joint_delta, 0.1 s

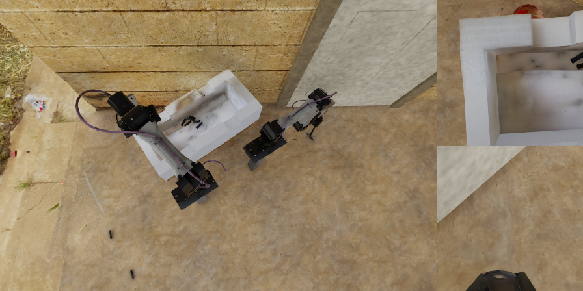R joints -90 170 61 81 2 -10, -8 -683 274, -4 -89 -46, -99 -4 16, 11. L joints 12 75 91 -79 7 12, 276 251 759, 47 -1 -88, -2 -100 1, 90. Camera -211 201 1585, 27 -17 -95, -54 -84 0

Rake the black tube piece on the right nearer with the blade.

R496457422520497499489
